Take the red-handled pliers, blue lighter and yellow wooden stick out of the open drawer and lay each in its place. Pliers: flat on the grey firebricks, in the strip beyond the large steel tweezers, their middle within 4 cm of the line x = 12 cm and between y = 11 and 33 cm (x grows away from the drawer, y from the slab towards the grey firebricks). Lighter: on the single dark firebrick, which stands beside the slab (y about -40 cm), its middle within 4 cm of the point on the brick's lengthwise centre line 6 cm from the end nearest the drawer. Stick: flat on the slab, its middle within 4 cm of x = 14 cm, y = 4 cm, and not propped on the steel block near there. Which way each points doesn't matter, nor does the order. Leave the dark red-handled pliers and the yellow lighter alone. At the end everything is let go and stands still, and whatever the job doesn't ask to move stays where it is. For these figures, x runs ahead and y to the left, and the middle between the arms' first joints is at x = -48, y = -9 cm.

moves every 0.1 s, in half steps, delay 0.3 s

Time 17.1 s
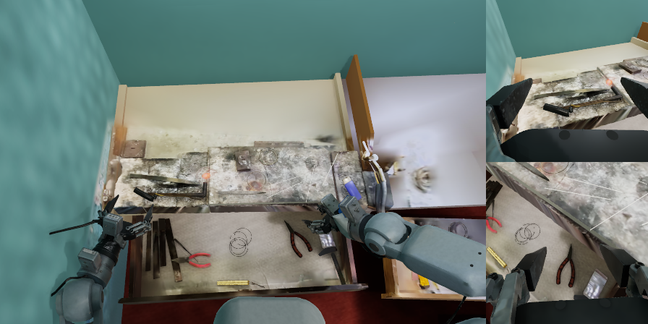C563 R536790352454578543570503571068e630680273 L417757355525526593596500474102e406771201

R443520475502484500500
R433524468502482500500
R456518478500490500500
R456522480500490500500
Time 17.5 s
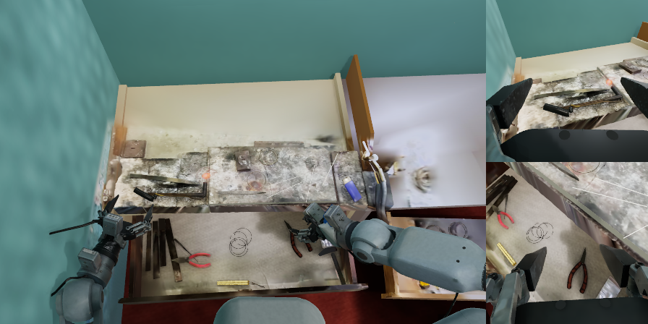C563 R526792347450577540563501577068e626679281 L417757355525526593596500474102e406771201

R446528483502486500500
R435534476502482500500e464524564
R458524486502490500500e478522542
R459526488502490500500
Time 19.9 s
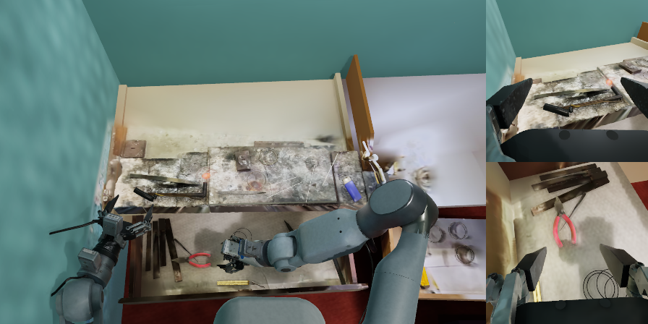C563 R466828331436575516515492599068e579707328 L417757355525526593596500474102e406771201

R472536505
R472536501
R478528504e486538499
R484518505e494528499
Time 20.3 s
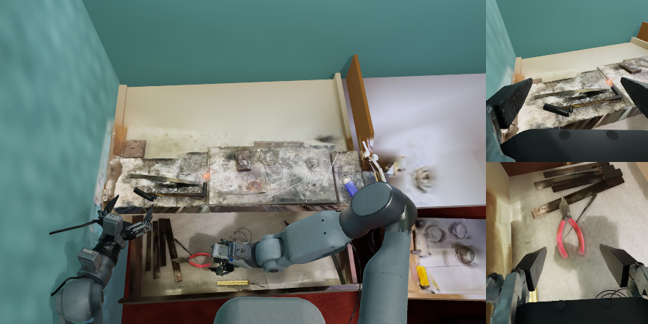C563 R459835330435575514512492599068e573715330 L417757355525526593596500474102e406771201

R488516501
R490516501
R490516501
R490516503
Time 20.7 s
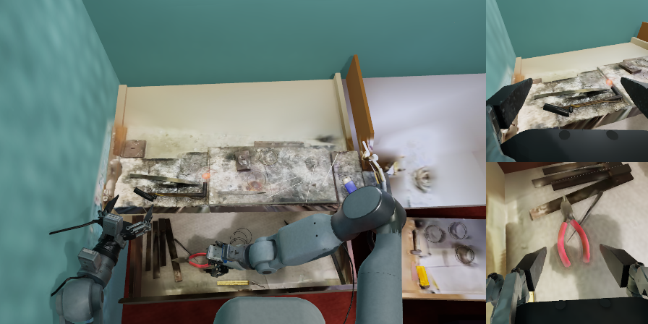C563 R455839330435575514512492599068e569720330 L417757355525526593596500474102e406771201

R492514503
R492514503
R492512503
R496508500
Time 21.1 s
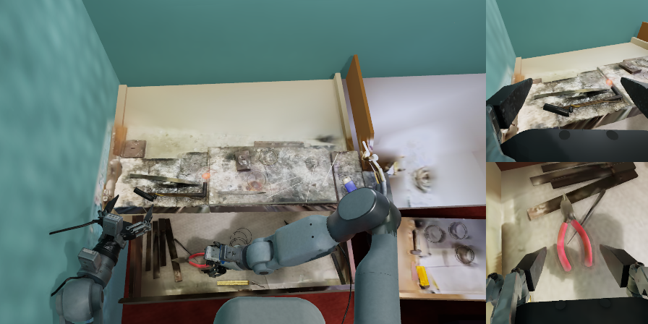C563 R454842331435575514512492599068e567723330 L417757355525526593596500474102e406771201

hold
hold
hold
R498506500
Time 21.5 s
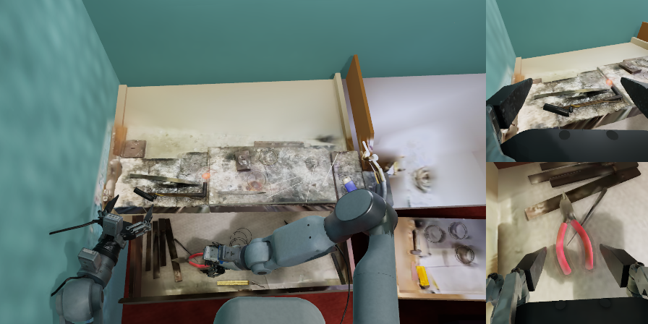C563 R453844331435575514512492599068e566724330 L417757355525526593596500474102e406771201

R496512502
R496510500
R496510502502498500500
R494510503
R492514503
R492514501
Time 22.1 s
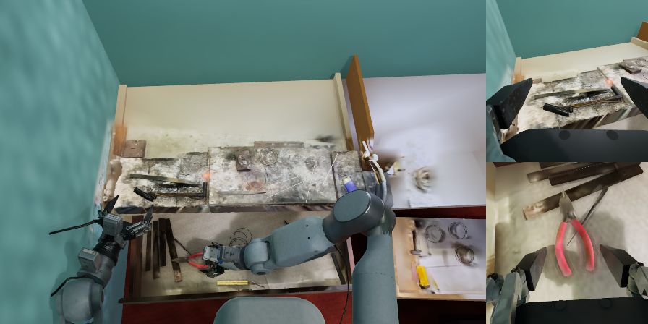C563 R452845331435575514512491599068e565726330 L417757355525526593596500474102e406771201

R492512501
R492512501
R494508503
R498502500
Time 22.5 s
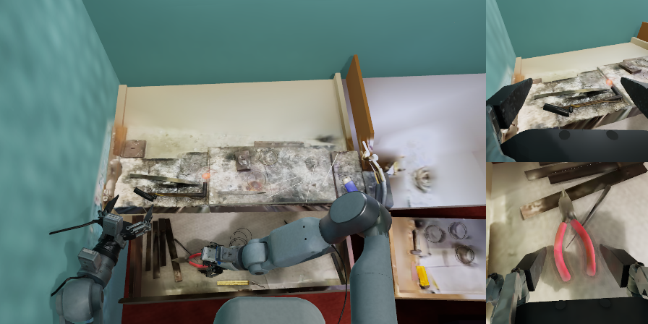C563 R450848332435575514511491599068e563727330 L417757355525526593596500474102e406771201

hold
hold
hold
R500500500500500500460
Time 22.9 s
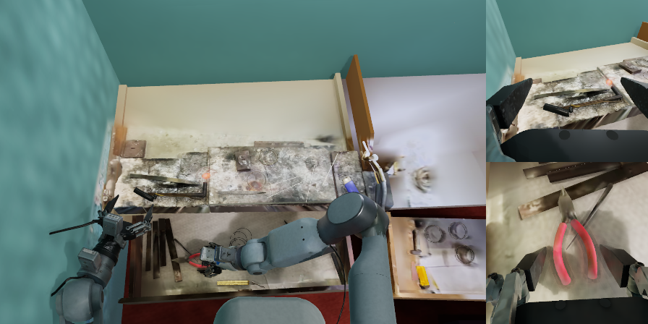C563 R450849332435575514511491599068e563728330 L417757355525526593596500474102e406771201

R500500500500500500460
R500500500500500500460
R500500500500500500460
R500500500500500500460
R500500500500500500460
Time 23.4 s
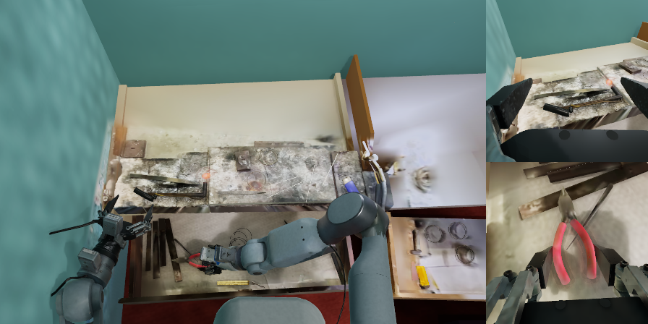C563 R450849332435575514511491599051e563728330 L417757355525526593596500474102e406771201

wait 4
R510482499
R522462496
R538432496
R547412492
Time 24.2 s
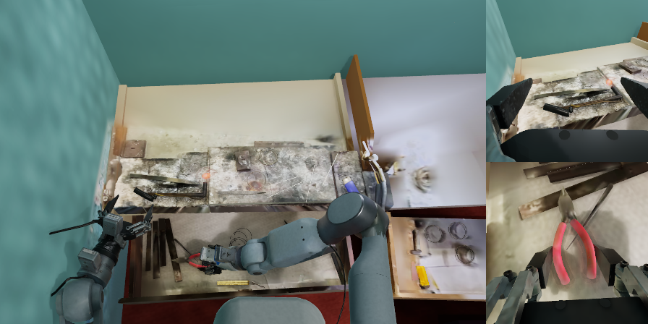C563 R450848331435575514511491599051e565726330 L417757355525526593596500474102e406771201

R529440493
R508476495
hold
hold
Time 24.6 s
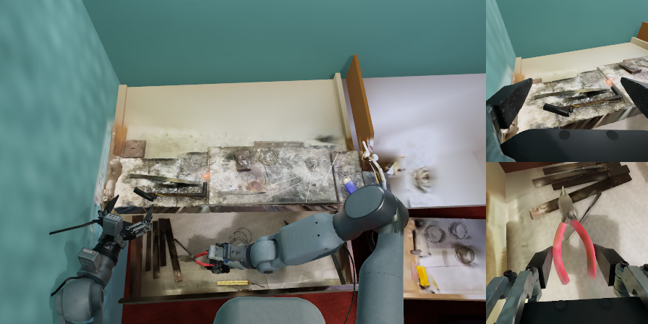C563 R458835330435575514511491599051e571718330 L417757355525526593596500474102e406771201

R500498504
R500498504
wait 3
R497476512
R494450523498502500490
R490416539498504500490
R490398545
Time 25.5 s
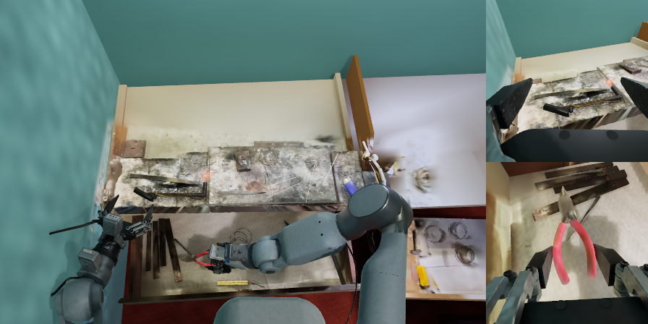C563 R458834330436575514511491599051e573714330 L417757355525526593596500474102e406771201

R487388549498502502490e535446489
R487390549e537456487
R485392552498504502490
R485392554
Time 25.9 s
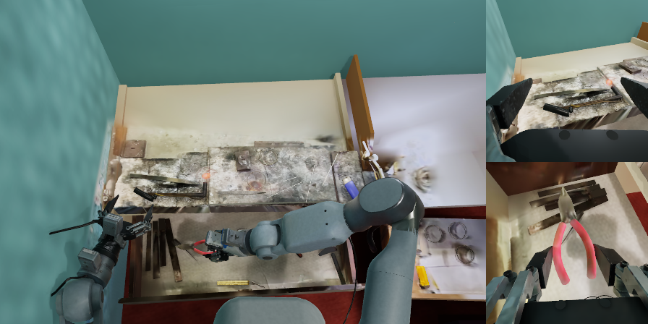C563 R457816339437576514514493599051e577704329 L417757355525526593596500474102e406771201

R484404570498504502490
R484416586
R484442590500504500490
R484462582
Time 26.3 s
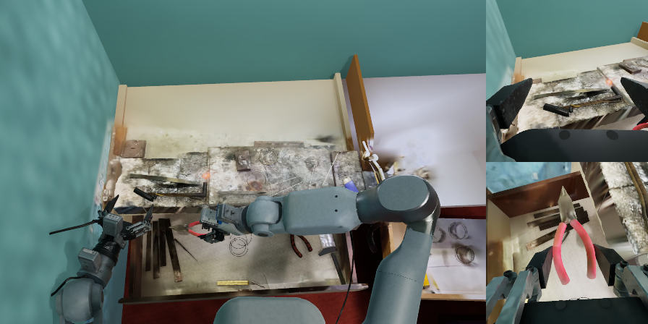C563 R454796349436576513516497599051e580695327 L417757355525526593596500474102e406771201

R487476576498502500490
R493484551
R493492555500504500490
R487500559
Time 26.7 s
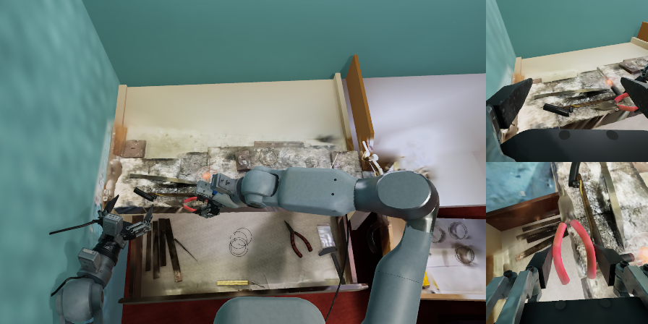C563 R451787364436576513517498598051e577690327 L417757355525526593596500474102e406771201

R485502576
R493502551
R493508553498504500490
R489516559
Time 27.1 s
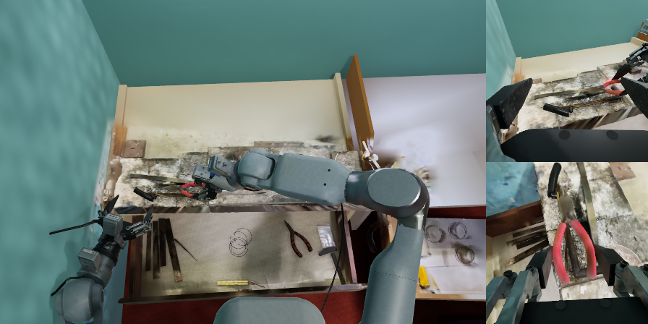C563 R449786376436576513518498598051e572691329 L417757355525526593596500474102e406771201

R489520573498504498490
R495512553
R496518543e481534508
R495526537e481540508
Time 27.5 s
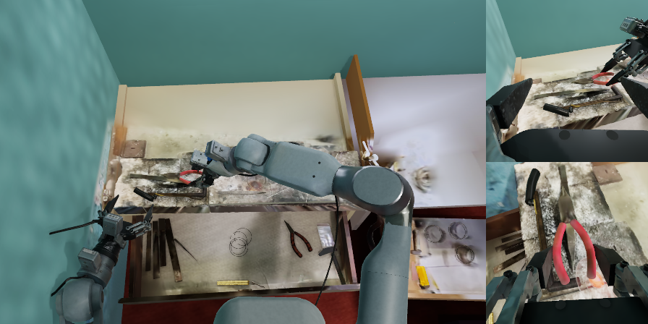C563 R447788387437576513520500598051e565695330 L417757355525526593596500474102e406771201

R493528533
R492520527
R498514520
R499518512
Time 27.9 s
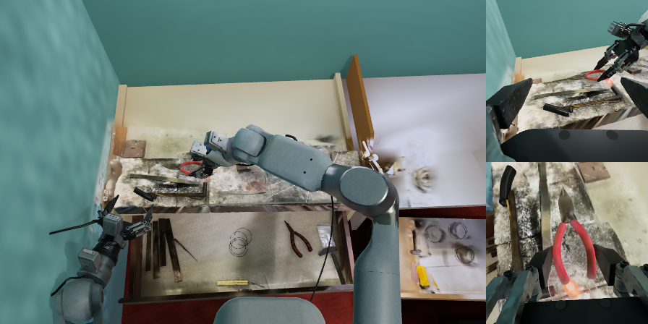C563 R446791394437577514521500598051e560700332 L417757355525526593596500474102e406771201

R499518506
R498520502e500528502
R498518502e500528502
R496516502
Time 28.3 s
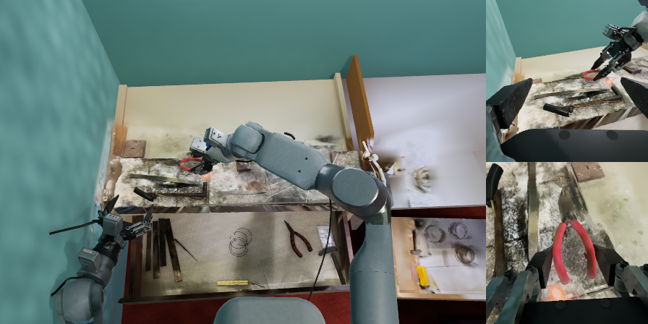C563 R446794398437577514521499598051e558703332 L417757355525526593596500474102e406771201

R499516506
R498512502
R498508498
R498504498
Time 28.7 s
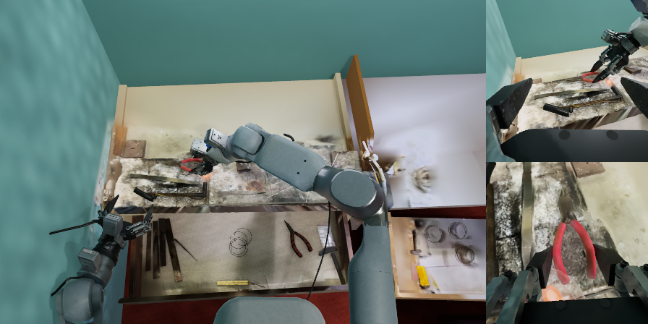C563 R446797399437576514521499598051e557707332 L417757355525526593596500474102e406771201

R498504498
R500504496
R500504496
R500502496
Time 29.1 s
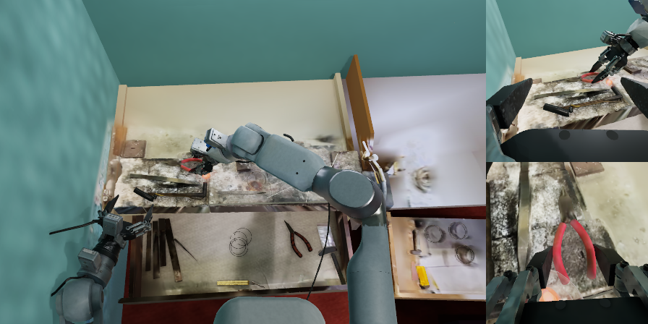C563 R446797399437577514521499598051e557707332 L417757355525526593596500474102e406771201

R500502498
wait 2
R500500500500500500515
R500498500500500500515
R504486500500500500513
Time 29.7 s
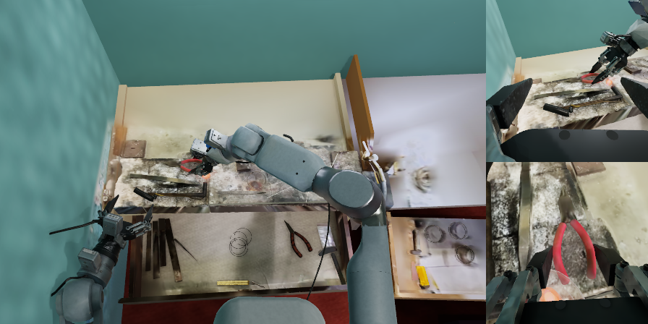C563 R446798399437577514521500598051e557707332 L417757355525526593596500474102e406771201

R510472497500500500505
R520442498
R526418498
R516440499
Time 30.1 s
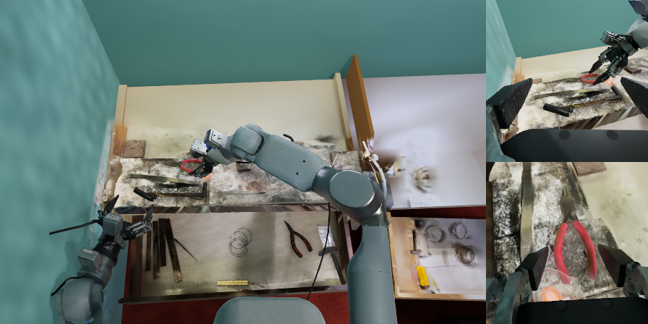C563 R447796398437577513521500598064e558705332 L417757355525526593596500474102e406771201

R504476500
R500502496
hold
hold
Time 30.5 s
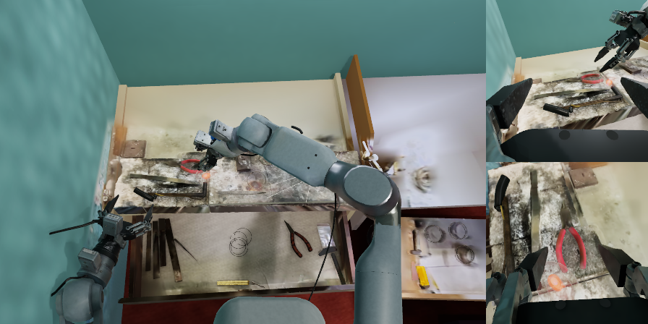C563 R450785398437576514521499598065e563699331 L417757355525526593596500474102e406771201

R509496471498498496461
R517492444497496494461
R520486432497494492471
R519488428497494492490
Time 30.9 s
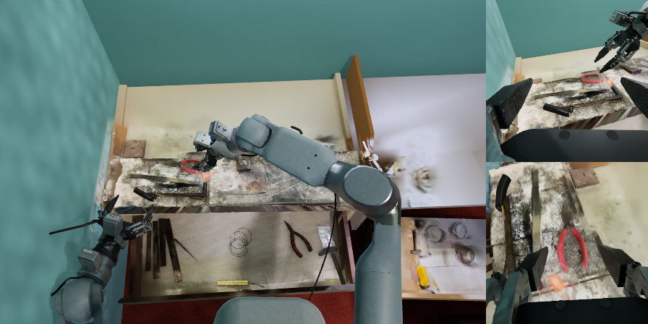C563 R451786396438577513520500598055e564698331 L417757355525526593596500474102e406771201

R517488426499494492500
R513490449499496494500e515462489
R511496449499496494500e507460489
R521506444499496492500
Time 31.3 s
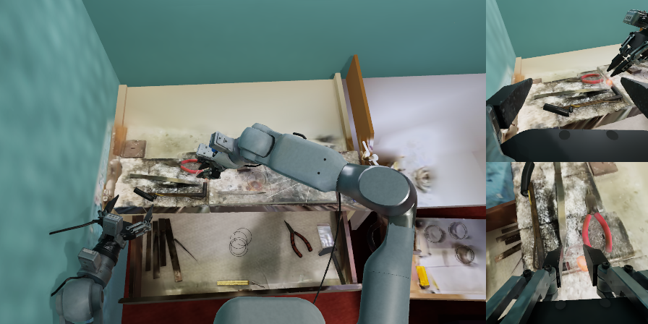C563 R455784382442581510517501598027e570693329 L417757355525526593596500474102e406771201

R523510428497494490500
R516506452497496494500
R512510455499496494500e497466490
R519522446499496492500e495462490
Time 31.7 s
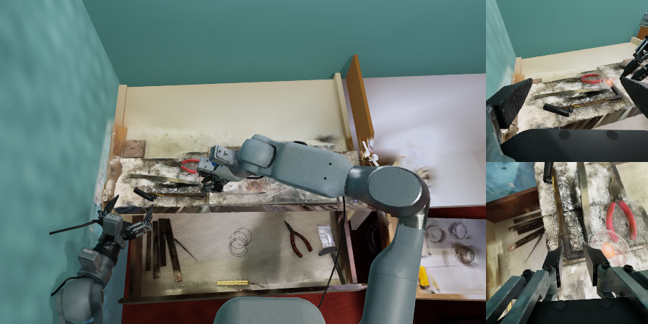C563 R458785371446584507515502599027e573687327 L417757355525526593596500474102e406771201

R524528433499494490500
R516520454497496494500
R514524458497496494500
R516534454499496492500e488482497
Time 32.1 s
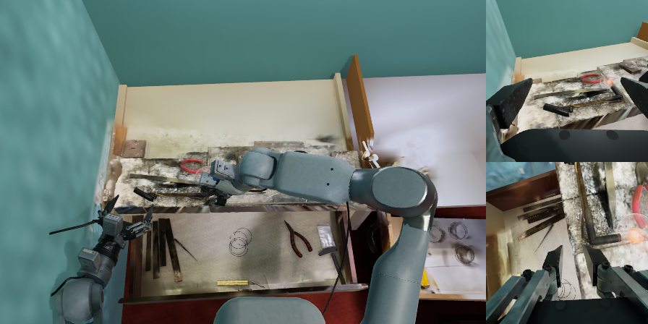C563 R461789360450586504512502599027e573682326 L417757355525526593596500474102e406771201

R518544440497494492500e482482498
R514530460499496494500
R515532464499496492500
R514540457499496492500
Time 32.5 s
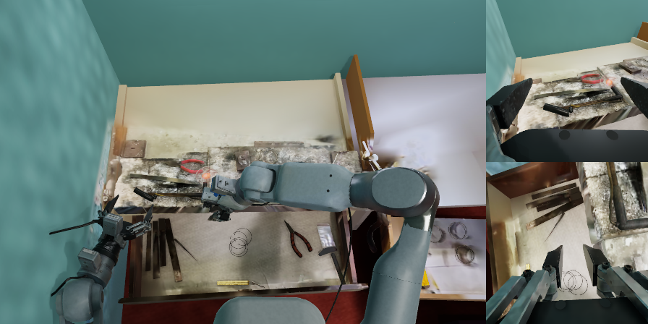C563 R464795350453588501509504600027e573681326 L417757355525526593596500474102e406771201

R517550442497494492500
R512536457495496494500
R510534461497496494500e482502504
R514540457499496492500e478504506
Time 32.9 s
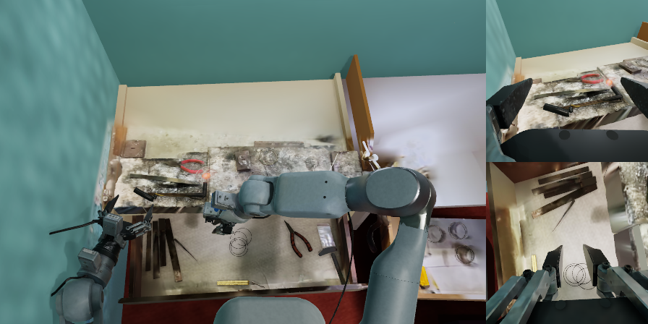C563 R467803342458591499507504600027e570681326 L417757355525526593596500474102e406771201

R519550442497494490500
R512534461497496494500
R510536461497496494500
R512544459497496492500
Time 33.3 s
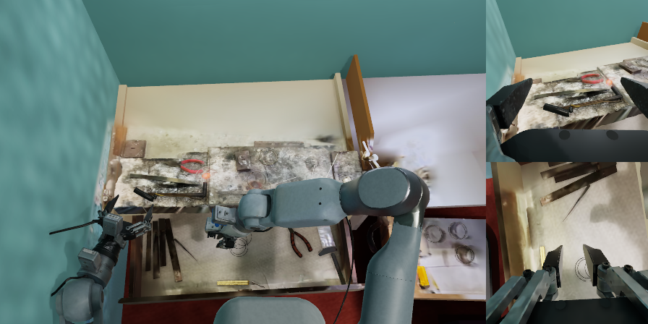C563 R469811333462593496504506600027e567683327 L417757355525526593596500474102e406771201

R515556444495494490500
R511538463497496494500
R507540467499498494500
R505552467499498494500
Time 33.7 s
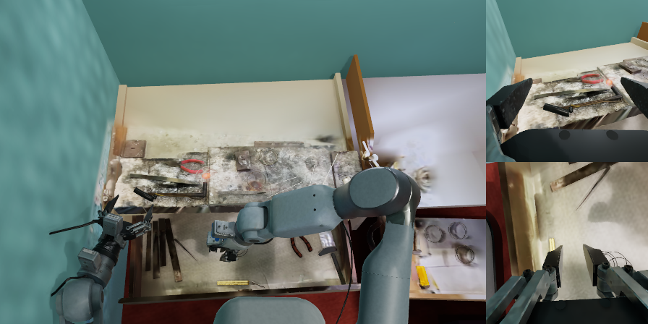C563 R472819325467594493501508600027e564687329 L417757355525526593596500474102e406771201

R506564453497496494500e485558511
R505544471e497546508
R498538478
R495540488
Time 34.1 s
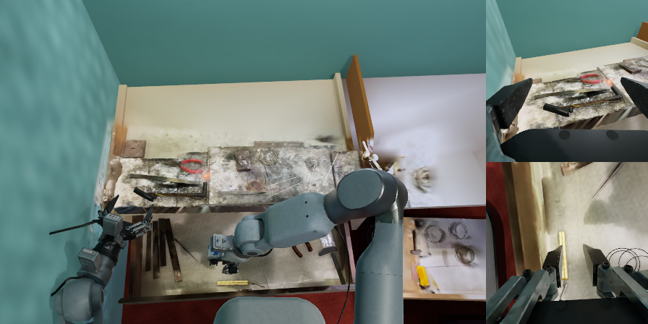C563 R473829318471595492499508600027e560693331 L417757355525526593596500474102e406771201

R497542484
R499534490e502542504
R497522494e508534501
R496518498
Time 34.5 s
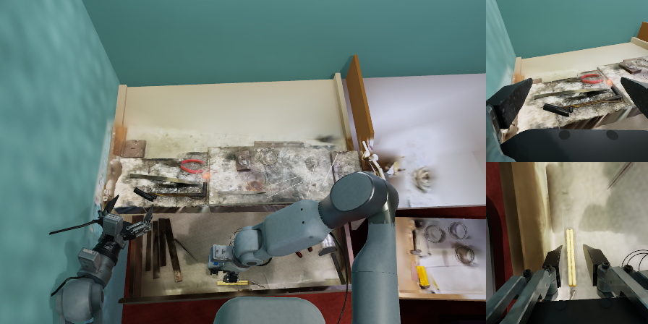C563 R473837314471595491499509600027e559701332 L417757355525526593596500474102e406771201

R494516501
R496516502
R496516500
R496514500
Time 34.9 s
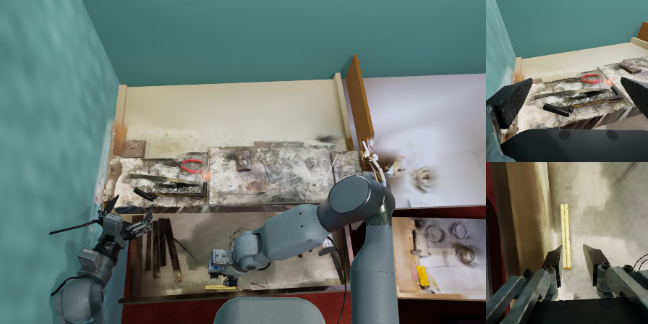C563 R472841313471595491499509600027e559707332 L417757355525526593596500474102e406771201

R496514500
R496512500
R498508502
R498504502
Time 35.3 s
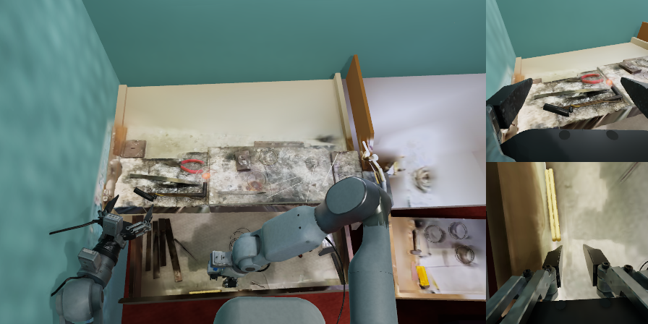C563 R472844312471595491499509600027e558709332 L417757355525526593596500474102e406771201

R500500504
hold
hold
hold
